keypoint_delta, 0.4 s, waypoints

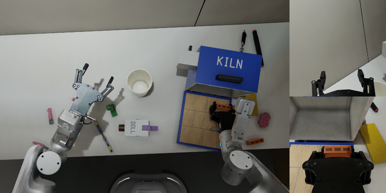R 269 810 119, 12 65 75, 99 0 -16, 50. L -137 612 182, 44 -5 90, 88 20 -42, 70. Camera 866, -1 98 19, 100 1 0

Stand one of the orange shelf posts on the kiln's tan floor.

R495499504514500499488501502 L500500500
